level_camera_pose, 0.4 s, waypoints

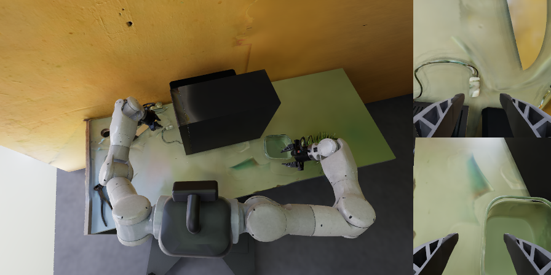R 373 1099 355, -58 81 9, -2 -13 99, 59. L -279 1128 576, 39 91 16, -38 0 93, 45. Camera 1197, -2 92 39, 100 2 0
R593775339442581509498487599059 L430782394539591516462500593045

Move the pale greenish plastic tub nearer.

R592779340443581509497487599033
